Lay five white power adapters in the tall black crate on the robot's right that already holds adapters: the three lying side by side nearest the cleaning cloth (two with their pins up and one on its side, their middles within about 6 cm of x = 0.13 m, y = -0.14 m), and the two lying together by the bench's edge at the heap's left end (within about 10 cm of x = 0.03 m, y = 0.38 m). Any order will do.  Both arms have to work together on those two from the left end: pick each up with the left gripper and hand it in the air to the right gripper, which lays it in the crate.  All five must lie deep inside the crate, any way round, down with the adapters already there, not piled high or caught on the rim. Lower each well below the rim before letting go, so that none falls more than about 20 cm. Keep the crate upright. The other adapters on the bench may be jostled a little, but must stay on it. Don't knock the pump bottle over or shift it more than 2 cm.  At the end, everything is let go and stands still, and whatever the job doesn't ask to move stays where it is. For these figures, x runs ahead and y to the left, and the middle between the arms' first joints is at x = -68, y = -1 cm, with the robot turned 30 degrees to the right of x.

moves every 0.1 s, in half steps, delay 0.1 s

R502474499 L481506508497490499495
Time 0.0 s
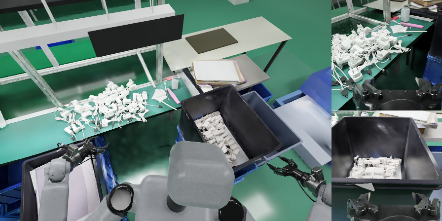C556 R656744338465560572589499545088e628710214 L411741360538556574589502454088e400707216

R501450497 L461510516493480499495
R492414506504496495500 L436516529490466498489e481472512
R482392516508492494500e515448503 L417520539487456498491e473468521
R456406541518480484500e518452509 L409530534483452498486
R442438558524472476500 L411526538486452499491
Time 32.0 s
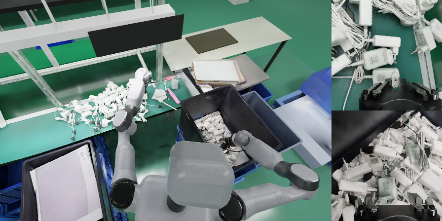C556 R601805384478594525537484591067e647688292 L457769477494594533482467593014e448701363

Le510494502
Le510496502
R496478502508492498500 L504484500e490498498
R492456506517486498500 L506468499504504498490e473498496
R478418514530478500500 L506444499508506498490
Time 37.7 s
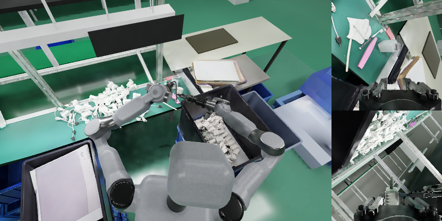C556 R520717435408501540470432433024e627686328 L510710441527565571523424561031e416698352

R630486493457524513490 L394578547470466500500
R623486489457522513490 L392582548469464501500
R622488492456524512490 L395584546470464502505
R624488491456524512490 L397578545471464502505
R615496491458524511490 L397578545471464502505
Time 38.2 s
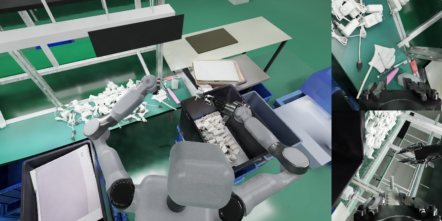C556 R553715434419511557469409473024e641683308 L484728453508581558502441581033e416698352

R612504493458526511490 L394578547471462502500
R599518491457526509490 L394578547470462500500
R593526492459528508490 L393578545470462500500
R579540492460528505490 L409566537476468501500
R574550490460530505490 L426554528480474501500
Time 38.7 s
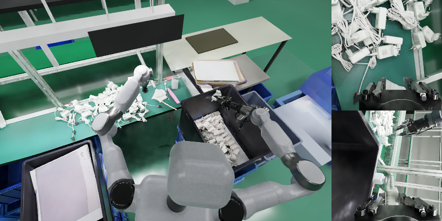C556 R581721433433530568475405518024e646681294 L459746464493593537475462589037e425696357

R563560491459530504490 L448536518487482500500
R559568492459530504490 L461526512489486501500e547502516
R547578491460530501490 L480514506494492501500e530506509
R545586492459530499490 L502510499
R531594490459530499490 L498508496
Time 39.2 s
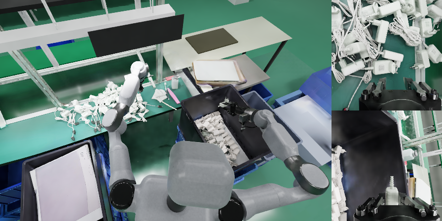C556 R597740431452555568489419558024e647680292 L450753468488595528464470588037e436695361

R530600493459532499490 L498506496
R527612490458532497490 L501506497
R528612492460532496490 L501506497
R523594492465526498490 L499506498
R521576493472520499490 L499506498
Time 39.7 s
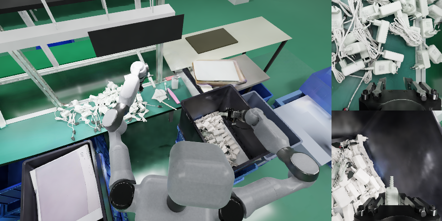C556 R604766428471579554508446584024e643679302 L450753468489595528464470588037e436695361

R519550497481516499490 L501506497
R512536498487510498490 L501504497
R507518501495504498490 L501504497
R504506500 L501504497
L501504497
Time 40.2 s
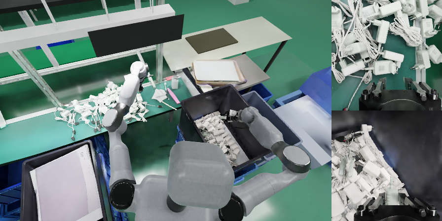C556 R607776428477585546516456589024e640679309 L450753468489595527464470588037e436695361

L499504498
L499504498
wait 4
R499526503492506497490 L492522502
R497554504483510493490 L486542507
R493580504475512491490 L484556508499498498500
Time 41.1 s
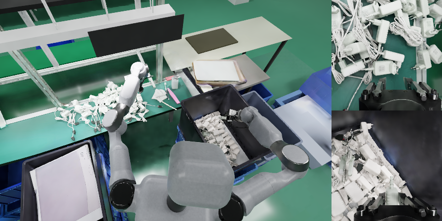C556 R608779428479587544518460590024e638680312 L449756469488595528464470588037e437696361

R497592508471516488490 L488556511
R500596509470518486490 L495546512
R500594509473516487490 L496538509
R506576508478514489490 L497530508
R508558507484512491490 L499530507
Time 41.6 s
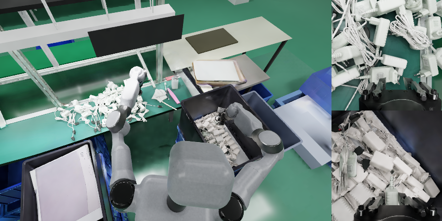C556 R606801429492597523527480594024e624686331 L446767471489596527464470588037e440700361

R508532507490508494540 L501524506
R504520503495504498540 L501520506
R504508500497502499539 L500512504
R499506498499500498520 L500506504
R497502499500498500507 L501504502500498500463
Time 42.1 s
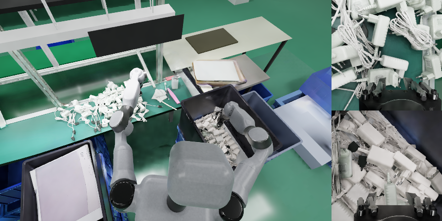C556 R607807430496599516531486594064e617691338 L445771473489596527463471588037e444701362

L503504501500498500463
L503502501500500500474
L502504499500502500483
L502502499500500500483
L502504499500500500483e507504501
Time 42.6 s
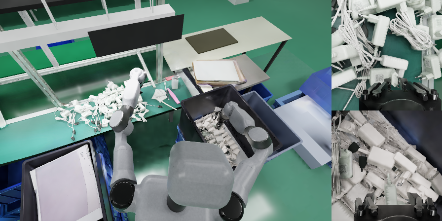C556 R607808430496599516531486594068e617691338 L445770473489596527463471588017e444701362

L502504499
L504504500
L502504499
L502504499
L502504499
L502504499
L502504499
L502504499
L502504499
R496476500510494502500 L504490500503504501490
R491454500517486502500 L506478499504508500490
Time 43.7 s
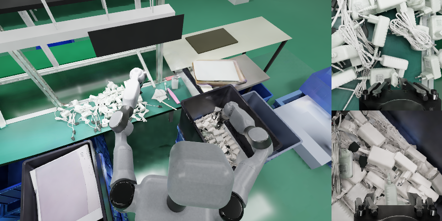C556 R607807430496598517530485594068e619690336 L445770473489595528463470588017e442701362

R482414500529476507500 L507450496507512501490
R468388499537466510500 L507430496512514501485
R470376495541464513500 L507408496513516500485
R461378495541464513500 L510400493513516500485
R468378494541466510500 L521392489516518501490
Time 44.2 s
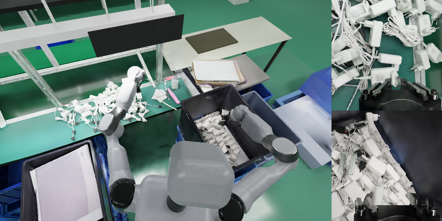C556 R604784430483589542509458591068e635680317 L447757470492593535472465589015e430702358

R468376494541466510500 L529392487518520500490e443468478
R469376496542464512500 L544404481518522500490e448472478
R471378497542466512500 L545412478520520503490
R470386498540468508500 L562426472519522501490
R462392500542466507500 L574434468516522501490
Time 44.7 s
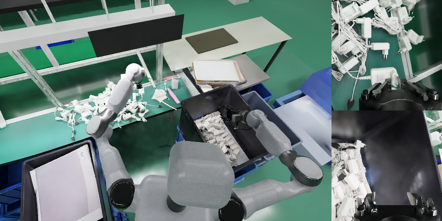C556 R598754429459566563488428568068e645679297 L456736466499588548487452587015e418697353

R453402500543466504500 L579448465516520501490
R452414498542468503500 L584458462516520501490
R438424499542468503500 L584462462516520501490
R434434499544468502500 L584464462516520501490e489492492
R425446499543468500494 L584464462515520499490e491490496
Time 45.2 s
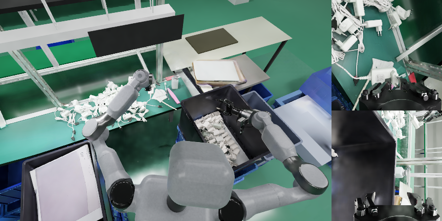C556 R583729429435536567474407525068e647681292 L478724456509580560502440580015e414698350

R420452502542470498494 L580462463516520501490
R411462502543470496491 L584460462516520501490
R406472502545472495494 L584462462516518501490
R400482503545472495492 L589464462516518501490
R395488503545472495495 L590464460516520501490
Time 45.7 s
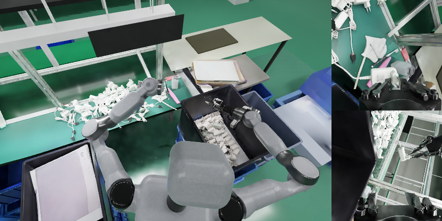C556 R562720429420516559469406483058e644683301 L497717447518573566513431572015e414698350

R392492505545474492493 L579466465513518500490
R390494506545474492495 L566470470512514501490
R408494506537478494494 L550474478509512500490
R429496506529484496500 L543476482509510500490
R455494505521490498500 L530480489509508500490
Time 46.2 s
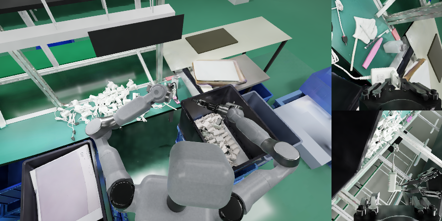C556 R534719429409501541472424441048e635686318 L514712439527566570522425562015e417698352

R465496503515492499500 L524482490507506501490
R486496503509496500500 L513490495
R495496503 L506492499
R502494504 L503492501
R498494501 L501492502
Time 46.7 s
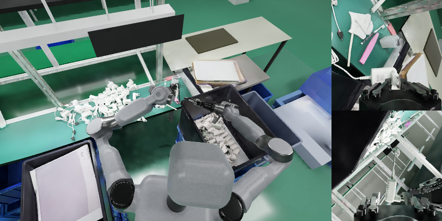C556 R530719430408500538474428435047e632687322 L517710438529564571524424560015e418698353

R497494499 L501492502
R497494499 L501492502
R497494499 L501492502
R497494499 L501492502
R497494499 L501494502
R498496501
hold
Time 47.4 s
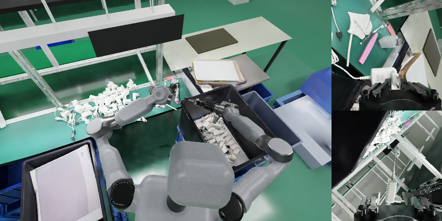C556 R530718430408499538474429435047e632687323 L517710438529564571524423559015e418698353

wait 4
R479498507490500503500
R458496515481500508500
R436496520483500507500
R432502525488500504500
R440504520495498503500
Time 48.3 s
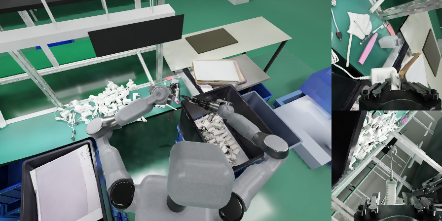C556 R521717433408499539477422442047e628687327 L517709438529564571524423559015e418698353

R456504519
R476504515
R487502509
R497502506497502499460
R501502502497502499460
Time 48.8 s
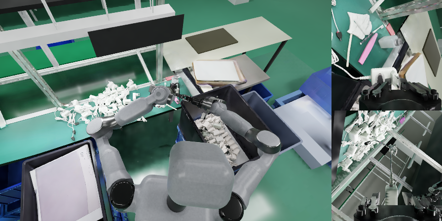C556 R512718437407499538478421444042e623688332 L517709438529564571524423559015e418698353

R501500497500500500464
R498500496500500500477
R498500496500498500477
R498500496500498500477
hold
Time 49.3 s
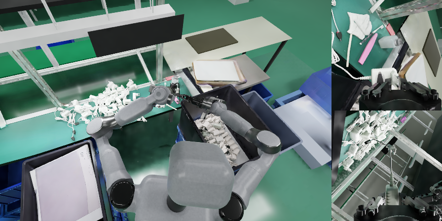C556 R513718437408499538477421444024e623688332 L517709438529564571524423559015e418698353

hold
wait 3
R500502496 L497500499500500500518
R501502493 L497500499500500500518
R525502487498502501490 L478502509500502500515
R552500484496504500490 L457506516499502503500
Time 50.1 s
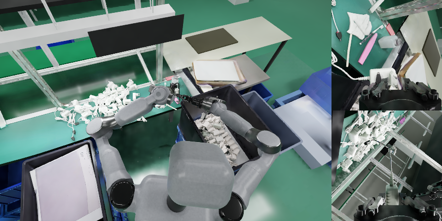C556 R513718436407499538478420444024e624688331 L517709438530564571525423559029e417698352

R593496478483512502490 L425528526496508514500
R612490473473518505490 L413548528495516525500
R626488470469520505490 L400564533493518531507
R620488466469520505490 L402572529493520533507
R623486467469520505490 L401574527494522535508
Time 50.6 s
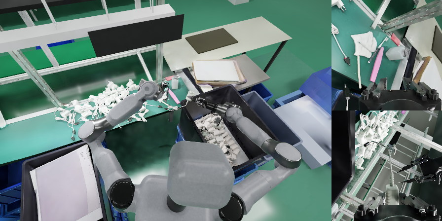C556 R539717430413505549474410464024e638685313 L499717444527570566546430555034e409698347

R622488465469520505490 L401574527494522535500
R625492468469522505490 L400574528494522535506
R625496466469522505490 L398574529493524538500e481480485
R615504469468524503490 L396574530494524539506e485478490
R606510469468524503490 L392570532495524539505
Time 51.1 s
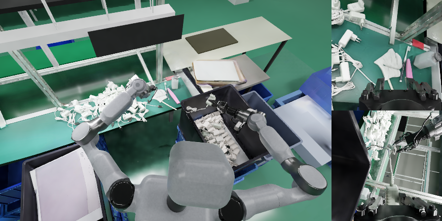C556 R571716422423518562475403497024e648684289 L476735450517580557578453542044e404696343

R591520468468522503490 L393572529495524537507
R586530470468524503490 L393572529493522538505
R574536472469524501490 L401568527494522535506e500476500
R570544474469524501490 L411564524494520532500e501470502
R566556472466526500490 L419550518495516530500
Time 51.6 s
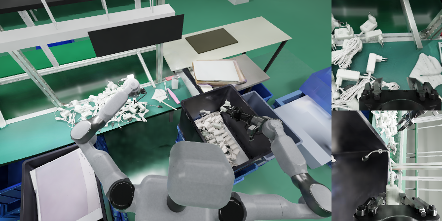C556 R594724414437537569480407531024e650686273 L453752458503586552596483523052e403693342

R568568471462530500490 L435540514497514524500
R558578469460530501490 L461528512498510517500
R551586468461530498490 L465520507499506514500
R544596468461532498490 L480510504499504507500
R537602467459532499490 L488504502e505468502
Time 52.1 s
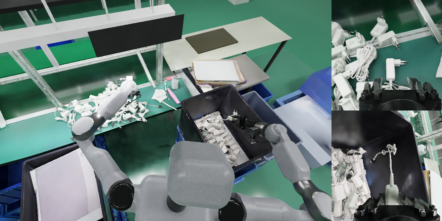C556 R610744407457561567493424565024e650688268 L441760460495586550599498513054e404686343

R534606466458530497490 L494500501e508468503
R533604469458528497490 L494498501
R529588473465526498490 L496500500
R526574477472522499490
R516552483479514500490 Le508474503
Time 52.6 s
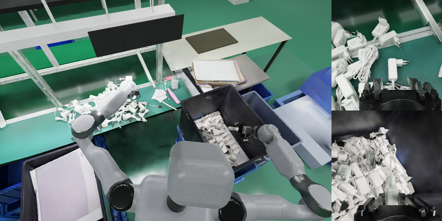C556 R618768400473581552512450586024e650686273 L440760461495586550599499512054e404681343

R514536488486510499490 Le510468502
R508516494493506499490 L493498499
R504508495 L496500500
R503504496
R503504496
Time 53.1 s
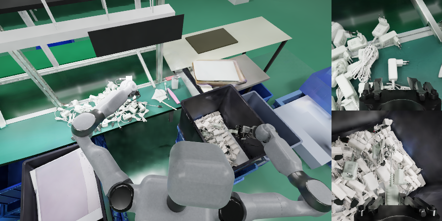C556 R620774398477585547516456588024e650686276 L440760461494586550599499512054e405677343

R503504496
R503504496
R503502496
hold
hold
hold
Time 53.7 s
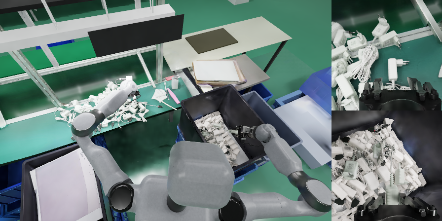C556 R620774398477586546517457589024e650685277 L440760461494586550599499512054e406677343

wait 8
R499526503492504497490 L494520510500498500500
R498554505483508493490 L488538520500496500500
R494580505477512490490 L485552524
R497592506473516487490 L488554524e534506525
R498598505470516486490 L493544522e533498523
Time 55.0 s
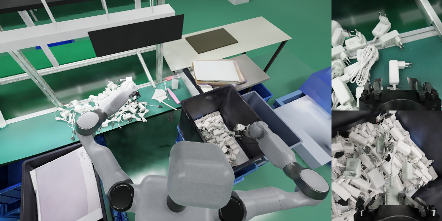C556 R620785399484592536522467592024e648684288 L439767465494586550599498514054e409680346

R499596507471514488490 L489534517
R502578504477512490490 L493524517
R505560502482510491490 L493530513
R504536500488506495540 L496526509e524498515
R502522499494502497540 L496520509e523492513
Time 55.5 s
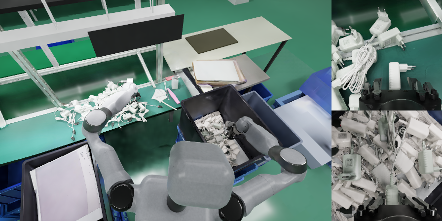C556 R619804400495598518530484594026e640685309 L439775469494586550599498514054e414681350

R502510499497502499539 L495508507
R501506497500500500520 L497502506
R501504497500500500506 L499500503500498500460
R501504497 L500502500500498500460
R498504496 L499502498500500500460e508488503
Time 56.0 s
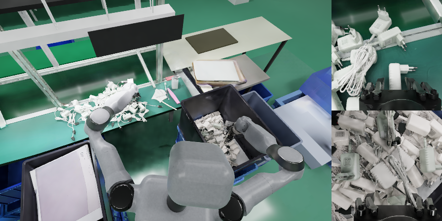C556 R620805400496598517531485594067e639686311 L438777471493586550599499515034e417680352

R496502497 L501502497498500501475e508488503
R496502497 L501502497499500503477
R498504496 L501502497498500501477
R499504498 L501504497500500500477
hold
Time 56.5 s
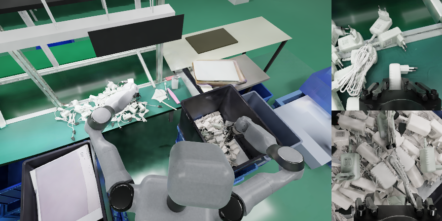C556 R620805400496599517531485594067e639686311 L438777471493586550599500515024e418679352

L501504497
L498502496
L498502496
L498502496
L498502496
L498502496
L499502498
hold
R495476503507492501500 L500486496500504500490
